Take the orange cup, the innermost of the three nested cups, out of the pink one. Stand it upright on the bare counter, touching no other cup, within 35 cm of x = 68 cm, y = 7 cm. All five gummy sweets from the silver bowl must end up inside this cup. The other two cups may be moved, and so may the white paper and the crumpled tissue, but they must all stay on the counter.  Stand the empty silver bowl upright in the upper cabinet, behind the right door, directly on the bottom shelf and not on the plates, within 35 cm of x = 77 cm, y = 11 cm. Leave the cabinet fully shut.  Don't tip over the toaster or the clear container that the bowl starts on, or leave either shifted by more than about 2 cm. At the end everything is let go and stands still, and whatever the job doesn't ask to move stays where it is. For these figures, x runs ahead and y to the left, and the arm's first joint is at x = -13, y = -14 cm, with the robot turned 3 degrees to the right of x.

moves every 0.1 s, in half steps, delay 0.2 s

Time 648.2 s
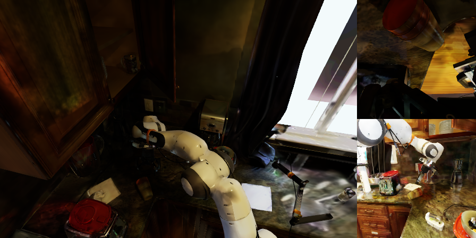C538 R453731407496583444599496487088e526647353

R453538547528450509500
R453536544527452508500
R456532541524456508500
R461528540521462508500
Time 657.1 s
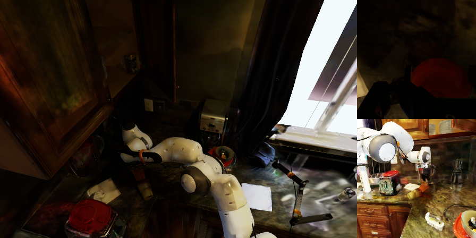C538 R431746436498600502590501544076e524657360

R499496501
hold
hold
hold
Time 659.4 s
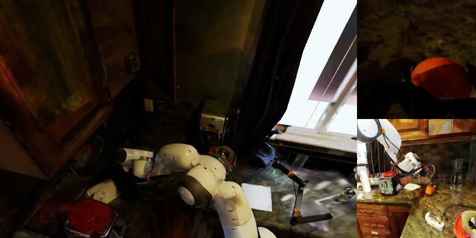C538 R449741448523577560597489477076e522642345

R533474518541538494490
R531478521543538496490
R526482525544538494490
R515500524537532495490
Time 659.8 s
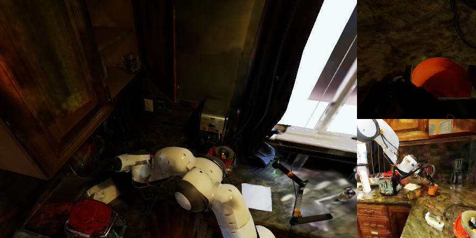C538 R457737450537564568590494457076e518642342

R502516523528524495490
R494524520523518495490
R490518518517512495490
R485514517513508496490
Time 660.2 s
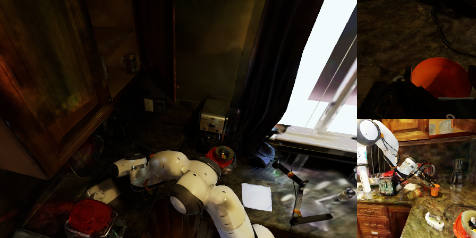C538 R462738451548552570582501443076e514645341

R483510514510504496490
R481508512507502496490
R481510509507502496490
R481512509507502496490
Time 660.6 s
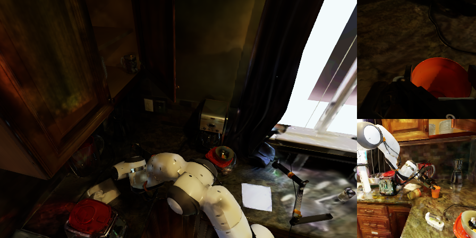C538 R463742452551550570580503441076e512649343

R481512509507502496490
R481506509506502497490
R481504509506502497490
R483504508
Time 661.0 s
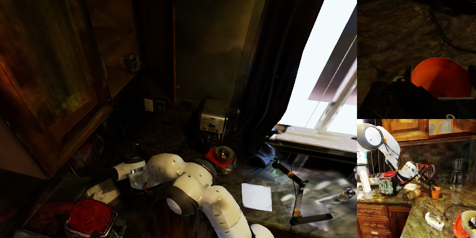C538 R463743452551549571580503440076e511650343

R483504508
R481504507
R483504505
R487504504
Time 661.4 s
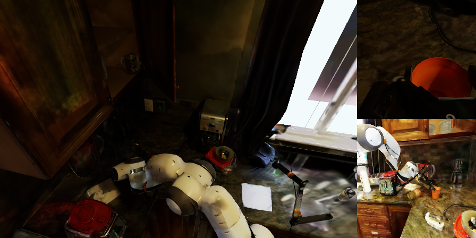C538 R462743453551549571580503440076e511650343

R491504503
R499504501
R503504500
R504504499
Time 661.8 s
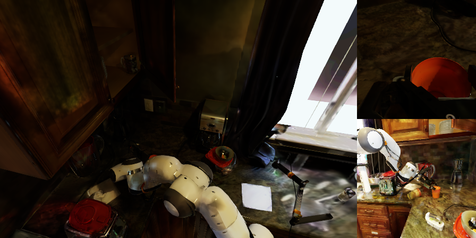C538 R460743454552546572580504440076e509653343

R504504499
R504504499
R504504499
R504504499
R504504499
R504504499
R503504497
R503504497497500500514
R503504497497500500512
R503504497497500500512
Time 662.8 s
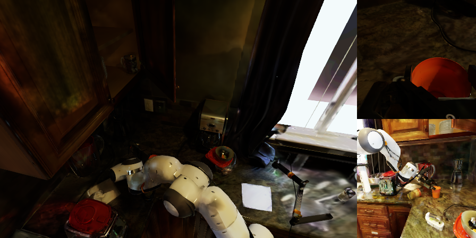C538 R460743454552546572580504440076e508653343

R501502499497500500506
R497494497
R494490497
R493490498
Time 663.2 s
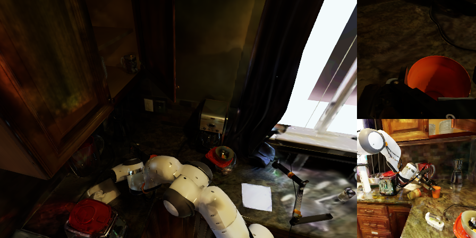C538 R461745454553546571579502439088e508654344

R494488497
R496488498
R497490500
R500494500
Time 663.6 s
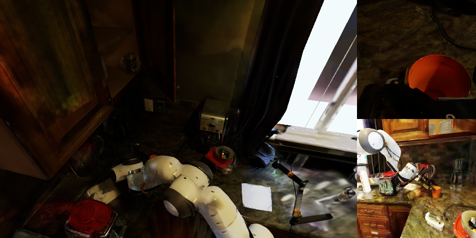C538 R461745453552547571580503439088e508654343

hold
hold
R497474494
R493446487
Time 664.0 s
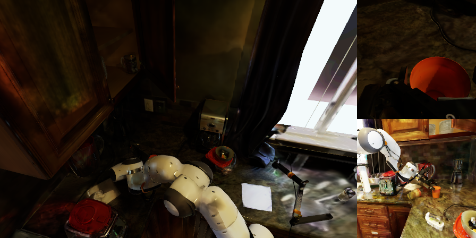C538 R460744453552547571580503440088e509653343

R519424479501504501500
R550412472501508501500
R586430469500512500500
R607454468499514499500
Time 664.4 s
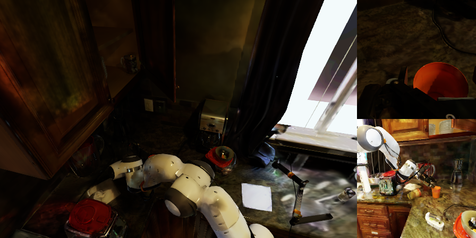C538 R459737453551548571580504440088e511650342

R618474471499516499500
R597488475501512499500
R593488476503512500500
R593488476503514503500
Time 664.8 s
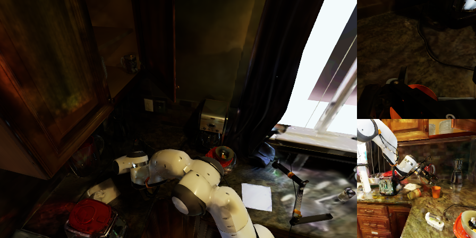C538 R471730451555549568576503435088e517641339

R600484477503514503500
R581486481504512504500
R583484483503512506500
R585484483504512507500
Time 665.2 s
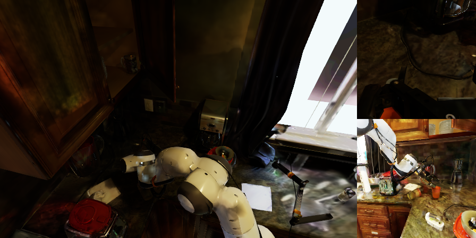C538 R484728449559549564572502431088e522636337

R594482483504512507500
R577486485504508507500
R578486484504508507500
R583484483505510506500
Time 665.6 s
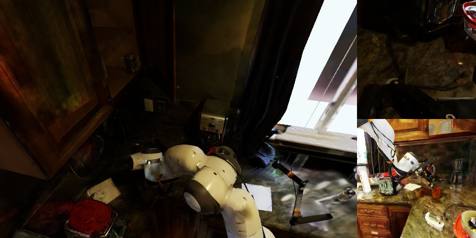C538 R496726448563550560568503427088e528631335

R591482480505510506500
R573486484505508506500
R575484484505508506500
R581482484505508506500
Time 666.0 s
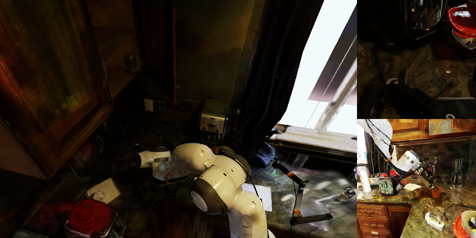C538 R508724446565551557564504423088e533627333

R591480483507510504500
R573484487507506504500
R575484487507506504500
R578482487507506504500
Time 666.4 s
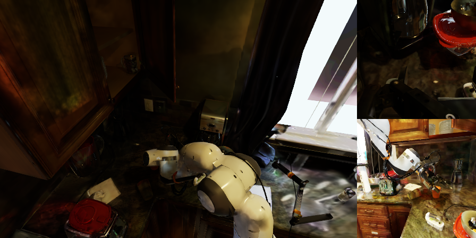C538 R520722444567552553560505420088e539624330

R590480487508508503500
R572482492508506503500
R575480492508506503500
R579478491508506503500
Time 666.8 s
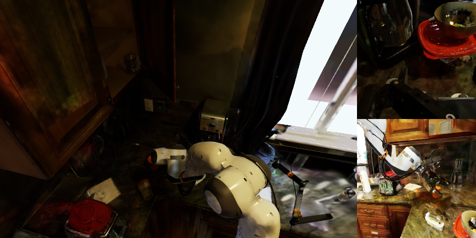C538 R531721442569553550556505417088e544621326

R591476491510506502500
R572480495510504502500
R575478492510504502500
R578478492508504503500
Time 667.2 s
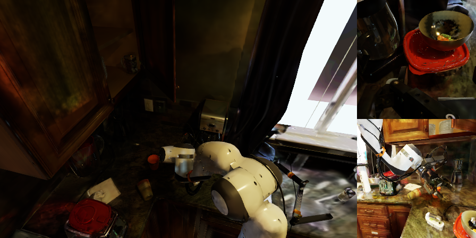C538 R543719440571553546551506414088e549619323

R582476491510506502500
R571478494508504500500
R564478495508502500500
R554480496508502500500
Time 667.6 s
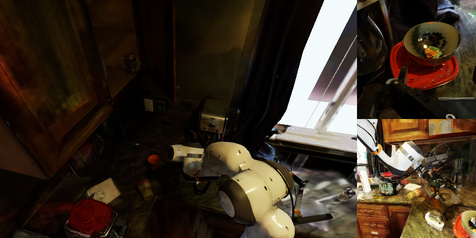C538 R554717438572554544547507412088e553617320

R550480497507500502500
R544482500506500500500
R538482503507500499500
R532484502506498497500
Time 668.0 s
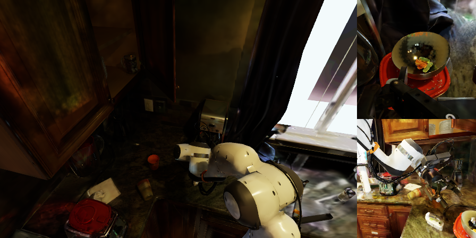C538 R562716436573554542545509411088e557616317

R527484505506498497500
R527486505506498497500
R525484506504498499500
R528484506
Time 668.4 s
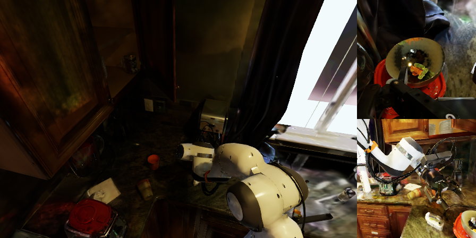C538 R566715435573554541543509410088e558616315

R524486508504496499500
R517486509506496497500
R511488509506496497500
R508488509504496496500
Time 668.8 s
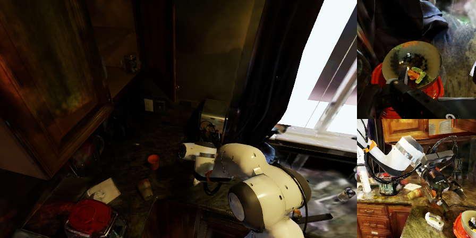C538 R569715435573555540542510410088e559616314

R508488509504496496500
R507488510504496496500
R507490507
R504494504
